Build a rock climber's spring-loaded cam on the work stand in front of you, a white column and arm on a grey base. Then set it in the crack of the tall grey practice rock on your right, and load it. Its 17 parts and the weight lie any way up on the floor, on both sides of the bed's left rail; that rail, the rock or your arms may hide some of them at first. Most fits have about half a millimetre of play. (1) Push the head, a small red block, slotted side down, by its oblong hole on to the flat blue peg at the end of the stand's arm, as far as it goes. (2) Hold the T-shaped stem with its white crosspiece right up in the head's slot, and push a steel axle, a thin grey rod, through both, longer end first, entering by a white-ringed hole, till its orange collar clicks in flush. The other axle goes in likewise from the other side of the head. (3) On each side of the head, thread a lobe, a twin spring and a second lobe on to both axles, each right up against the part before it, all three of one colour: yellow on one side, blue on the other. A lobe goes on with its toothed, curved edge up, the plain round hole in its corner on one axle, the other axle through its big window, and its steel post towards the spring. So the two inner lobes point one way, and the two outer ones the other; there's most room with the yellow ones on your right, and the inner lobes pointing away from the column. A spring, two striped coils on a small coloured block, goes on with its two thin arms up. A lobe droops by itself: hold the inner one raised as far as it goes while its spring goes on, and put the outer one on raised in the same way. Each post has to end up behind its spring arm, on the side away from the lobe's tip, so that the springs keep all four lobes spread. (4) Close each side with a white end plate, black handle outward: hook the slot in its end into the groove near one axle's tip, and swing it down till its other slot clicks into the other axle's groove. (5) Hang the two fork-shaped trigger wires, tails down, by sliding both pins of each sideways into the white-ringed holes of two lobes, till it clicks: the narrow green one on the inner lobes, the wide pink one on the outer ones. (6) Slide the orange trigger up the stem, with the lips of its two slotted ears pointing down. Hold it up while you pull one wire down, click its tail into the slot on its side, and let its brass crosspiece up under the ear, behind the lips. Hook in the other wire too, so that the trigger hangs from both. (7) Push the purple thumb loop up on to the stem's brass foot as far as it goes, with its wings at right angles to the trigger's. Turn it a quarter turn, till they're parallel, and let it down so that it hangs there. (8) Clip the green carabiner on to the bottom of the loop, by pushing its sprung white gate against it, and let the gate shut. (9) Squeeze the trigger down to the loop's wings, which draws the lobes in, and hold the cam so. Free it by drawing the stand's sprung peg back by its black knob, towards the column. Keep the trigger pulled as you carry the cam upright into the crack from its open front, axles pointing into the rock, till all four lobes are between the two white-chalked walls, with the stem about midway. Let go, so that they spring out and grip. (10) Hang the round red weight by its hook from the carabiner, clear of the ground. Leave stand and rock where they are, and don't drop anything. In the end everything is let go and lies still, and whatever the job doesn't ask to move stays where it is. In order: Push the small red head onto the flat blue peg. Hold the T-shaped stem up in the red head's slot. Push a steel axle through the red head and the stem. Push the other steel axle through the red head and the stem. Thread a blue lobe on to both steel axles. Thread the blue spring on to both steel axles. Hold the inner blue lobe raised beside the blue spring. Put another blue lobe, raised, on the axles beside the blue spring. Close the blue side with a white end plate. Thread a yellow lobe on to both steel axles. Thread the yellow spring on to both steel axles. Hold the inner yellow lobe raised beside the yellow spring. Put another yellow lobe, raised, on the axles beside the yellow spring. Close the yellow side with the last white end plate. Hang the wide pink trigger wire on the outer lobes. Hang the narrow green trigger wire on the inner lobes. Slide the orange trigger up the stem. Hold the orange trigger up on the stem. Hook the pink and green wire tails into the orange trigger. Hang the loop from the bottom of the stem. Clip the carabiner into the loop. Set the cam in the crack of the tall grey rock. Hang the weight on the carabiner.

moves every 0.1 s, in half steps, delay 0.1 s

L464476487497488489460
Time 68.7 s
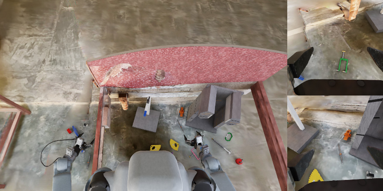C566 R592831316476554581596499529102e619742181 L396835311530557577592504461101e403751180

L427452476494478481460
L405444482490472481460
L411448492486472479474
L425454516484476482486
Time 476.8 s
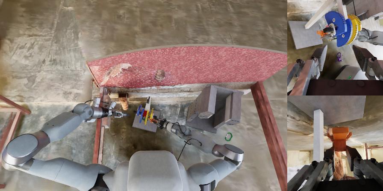C566 R519846345426550544450502413022e628757263 L473773334574566516566436461051e382668262

R451482489502478501490
R475486500503488499490
R479490497503490499490
R475494491500488500490
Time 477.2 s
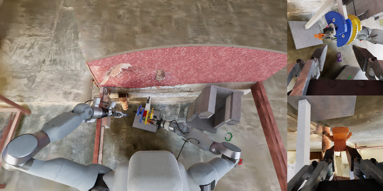C566 R512844343421550535461502408022e626758266 L473773334574566516566436461051e382668262

R473492492500488500490
R480492496501490498490
R484494496501492498490
R484494496502492501490
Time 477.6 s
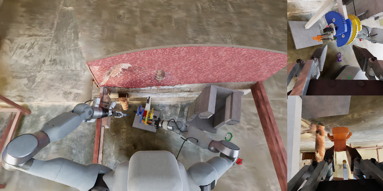C566 R507843341418550529468502405022e625759268 L473773334574566516566436461051e382668262

R487496495502492501490
R487496495500494500490
R488494498500494500490
R492496498
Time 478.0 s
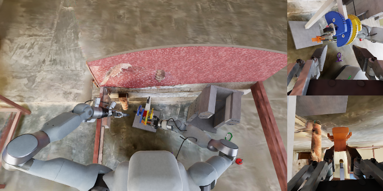C566 R505842340417550525472502404022e624759270 L473773334574566516566436461051e382668262

hold
hold
hold
hold
L513500498510502510477
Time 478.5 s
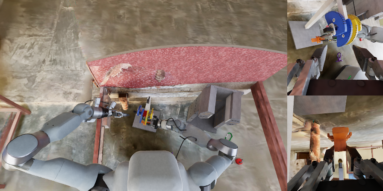C566 R504842340417550524473502404022e623759271 L473773334574566516566436461051e383668262

L527498496523506521477
L538496489527510526483
L538498489527512526495
L533504490522514526500
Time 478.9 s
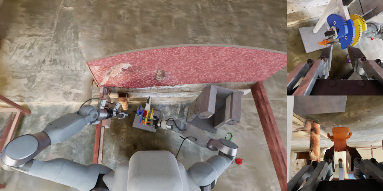C566 R504842340417550524474502404022e623759271 L477773334564573525573453450030e386663262

L528508490521516528500
L523512495520516529500
L523516492520518529500
L520518493520518529500
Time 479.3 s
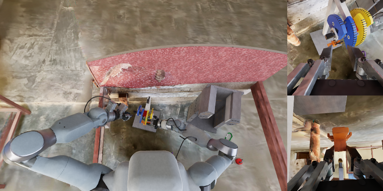C566 R504842340417550524474502404022e623759271 L481775334550581531575478437030e393656266

L518522492519518528500
L516526491520518527500
L515528492520520527500
L512536491520520527500
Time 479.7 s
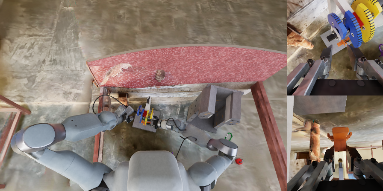C566 R504842340417550524474502404022e623759271 L483780334537584539568504427030e403650275

L508540493521518525500
L502556488523516521500
L499568486525516516500
L493580480524516511500e525572589
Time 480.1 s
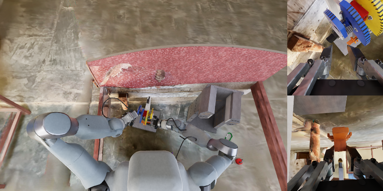C566 R504842340417550524474502404022e623759271 L484788336528581551557529423030e414651287

L488584480524516506500e517592589
L490564481514510503500
L493562483513512505500
L501558498523520508500
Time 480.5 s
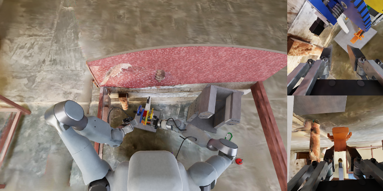C566 R504842340417550524474502404022e623759271 L483800334530574560548542423030e418664301

L499564493523522512500
L505556496522524514500e534582550
L508548498520524518500
L507542499522524519500
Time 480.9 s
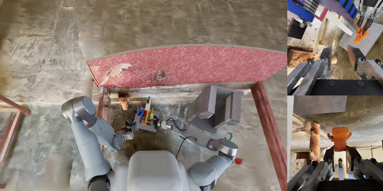C566 R504842340417550524474502404022e623759271 L484811335536564568530561427030e426681313

L513536500522526519500
L511536501521526520500e506560515
L506522501512516511500e477540501
L504518502510510507500
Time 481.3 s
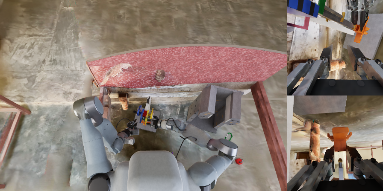C566 R504842340417550524474502404022e623759271 L487817335541559570508574433030e432691318

L510516503513516509500
L511518501514516512500e490534501
L501514503509508509500e469526494
L504510502506506506500
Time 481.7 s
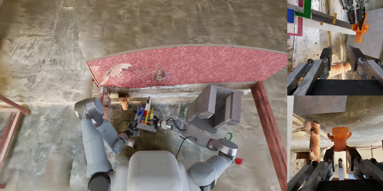C566 R504842340417550524474502404022e623759271 L488820336544556571497580439030e431697319

L508510502508510507500
L508512502510512507500e491524500
L505514503510512507500e481526497
L501512503508508507500
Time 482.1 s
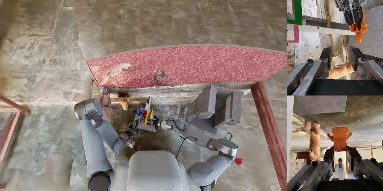C566 R504842340417550524474502404022e623759271 L490822336546554571489583445030e429701318

L502506501504504502500
hold
hold
hold
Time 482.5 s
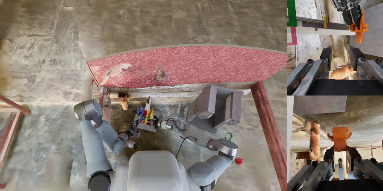C566 R504842340417550524474502404022e623759271 L490823336547553571486584447030e428703318

hold
R497494501
R496488503501498498490
R498488504
R501488503499500497490
R502488501499500497490
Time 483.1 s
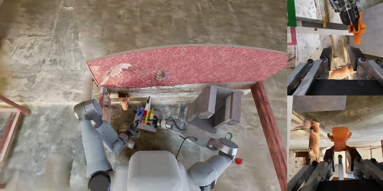C566 R503840340417550523475503403022e623758271 L490823336547553571486584447030e428703318

R501484503
R500484504
R501484503
R500482504
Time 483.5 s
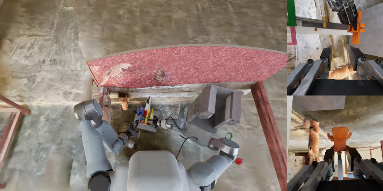C566 R503838340417551523475503403022e624757271 L490823336547553571486584447030e428703318

R502490505
R502488505
R503486504
R503486504
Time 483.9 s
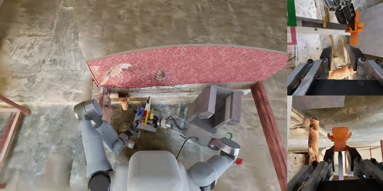C566 R503835340417551523475502403022e625756271 L490823336547553571486584447030e428703318

R502486505
R503484504
R502484505
R502486505
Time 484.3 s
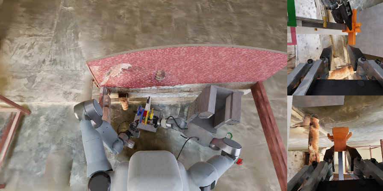C566 R503833340417551523475502403022e626755271 L490823336547553571486584447030e428703318

R502484505
R503486504
R501484503
R501484503
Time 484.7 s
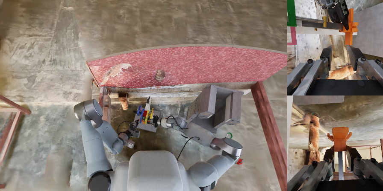C566 R503831340417551523475503403022e627754271 L490823336547553571486584447030e428703318

R500484504
R497480505
R497478505
R497478505
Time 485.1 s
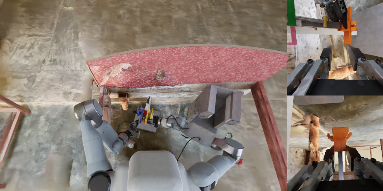C566 R504829340418552523475502403022e628753271 L490823336547553571486584447030e428703318

R497478505
R498480504
R497478505
R495476504
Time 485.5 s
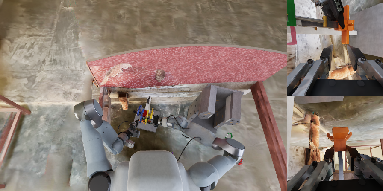C566 R504827340418552523475502403022e628752270 L490823336547553571486584447030e428703318

R495476504
R500484504
R497486505
R498492504
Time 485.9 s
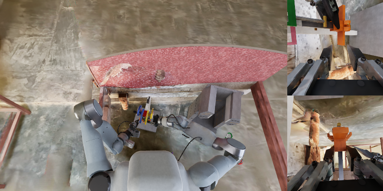C566 R504824340418552523475502403022e629751270 L490823336547553571486584447030e428703318

R501496503
R501496503
hold
hold
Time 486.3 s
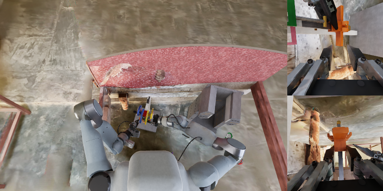C566 R503823340417551523475503403022e629751270 L490823336547553571486584447030e428703318

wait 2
L508510515502498501500
L513520526
L516518525504500502500
L514514521e490520497
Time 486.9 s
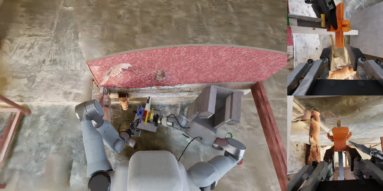C566 R503823340417551523475503403022e629751270 L491825339547552571486584448030e429705319

L513514518e487518495
L510510519
L508506514
L509506509
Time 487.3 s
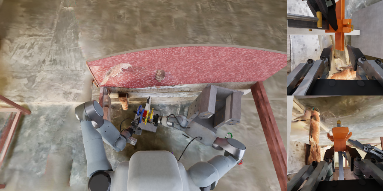C566 R503823340417551523475503403022e629751270 L493828343546552572486584448030e428708318

L510508507
L510508510
L509508512
L507504508
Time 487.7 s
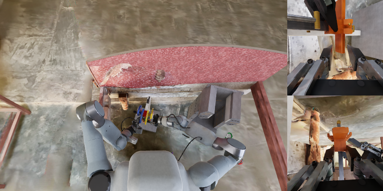C566 R503823340417551523475503403022e629751270 L494829344546552572485585449030e429709319

L505502503e495508497
L504502500e494506499
hold
hold
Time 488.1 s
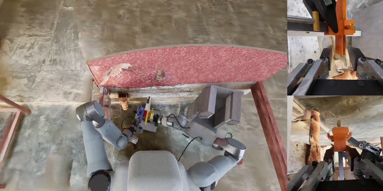C566 R503823340417551523475503403022e629751270 L495830345546552572486584448030e429709318

hold
L503498499502500501495
L501498498502500501495
L501500498500498500493
L501500498500500500493
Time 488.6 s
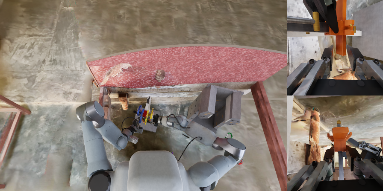C566 R503823340417551523475503403022e629751270 L495829345546551572485585449026e429710318

L504498497501500498493
L501498498500500500493
L499502497500500500493
L500500500500500500493
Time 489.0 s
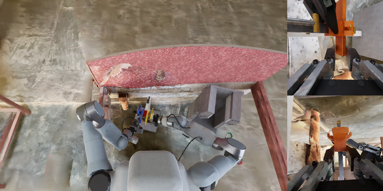C566 R503823340417551523475503403022e629751270 L495829345546551573486585449018e429710318

L500500500500500500493
L500500500500500500495
L500500500500500500506
R500500500500500500540
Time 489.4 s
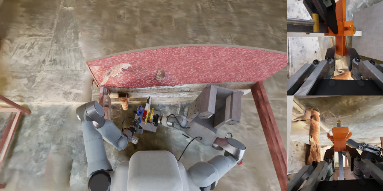C566 R503823340417551523475503403022e629751270 L495829345546551573486585449017e429710318

R500500500500500500540
R500500500500500500540
R500500500500500500531
R500500500500500500517
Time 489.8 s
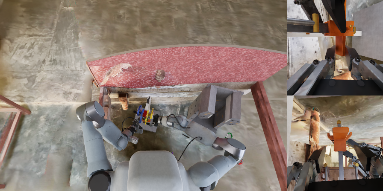C566 R503823340417551523475503403063e629751270 L495829345546551573486585449017e429710318

R500500500500500500509
hold
hold
hold
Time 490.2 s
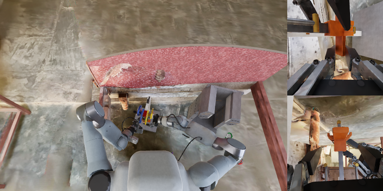C566 R503823340417551523475503403076e629751270 L495829345546551573486585449017e429710318

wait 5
R501484498502498513500 L500488500
R503468499506498526500 L500476500
R509470500506502531500 L500470500
R508472498506502531500 L498470499
R506470497506500531500 L499470497
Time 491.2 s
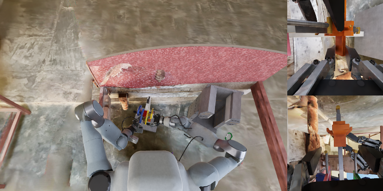C566 R503816340409534524475503403076e630752267 L496825345546551573486585450017e428706318

R508470498506500531500 L499472497
R507470499506500531500 L499472497
R505470498506500531500 L498470499498500499500
R504470500508500532500 L498470499
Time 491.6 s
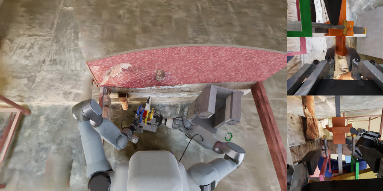C566 R505808340404511525475502403076e629756264 L496819345546551572486585449017e427701318

R503470499507500533500e469550477 L498470499
R503488499502500517500e477544471 L498476499
R504502502 L498482499
R503500504 L498484499
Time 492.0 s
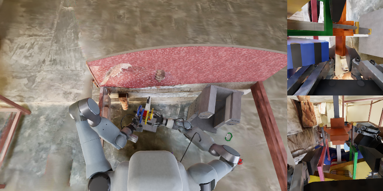C566 R505804339403494524476501403076e625763261 L496815345547551572486585449017e426696317

L498484499
Re490520481 L498490499
Re490520481
hold
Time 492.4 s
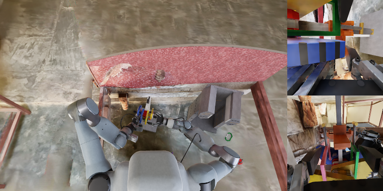C566 R505804340403495524476502403076e624764260 L496812345547551572486585449017e425693316

hold
R497502496
R497502496
hold
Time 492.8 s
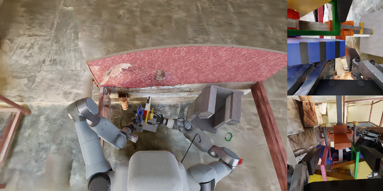C566 R505804340403494525475501403076e623765258 L496812345547551572486585449017e425693316

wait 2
R501500498500502504495
R501500498501506507495
R500504500500504504494
R502502501500502500494e495510488
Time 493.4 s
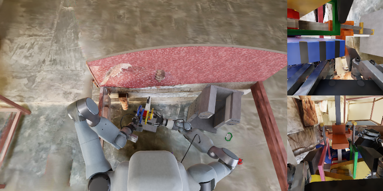C566 R505804339404491527473501404072e623766257 L496812345547551572486585449017e425693316

R503500504500500500494e497508489
R502498501500500500494
R501500503500502500494
R501500503500502500494
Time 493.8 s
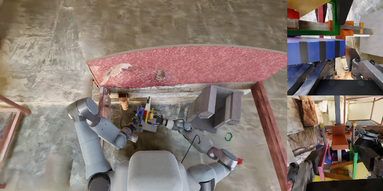C566 R505804340404491527473501404064e622768256 L496812345547551572486585449017e425693316

R502500501500500500494
R502498501500500500494
R502500501500500500494
R502500501500500500494
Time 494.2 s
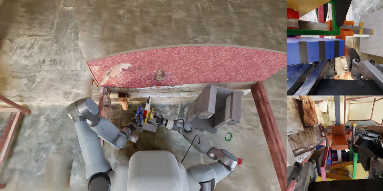C566 R505804339404491527473501404057e622768256 L496812345547551572486585449017e425693316

R502500501500500500494
R502500501500500500494
R502500501500500500494
R502500501500500500494
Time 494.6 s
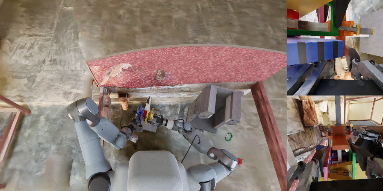C566 R505804339404491527473501404050e622768256 L496812345547551572486585449017e425693316

R501498503500502500494
R501498503500502500494
R500500500500500500494
R500500500500500500495
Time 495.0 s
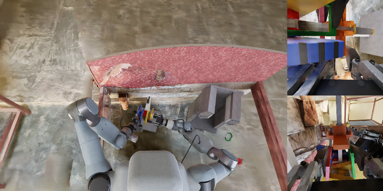C566 R505804340404491527473501404046e622768256 L496812345547551572486585449017e425693316

R501500498500500500495
R501500498500500500507 L500506500
L500512500
L500514500
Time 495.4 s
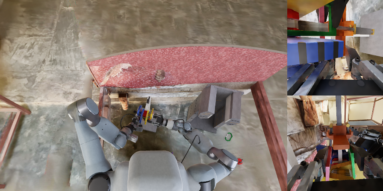C566 R505804340404491527473501404045e622768256 L496812345547551572486585449017e425693316

L498518499
L498520499
L498520499
L498514499
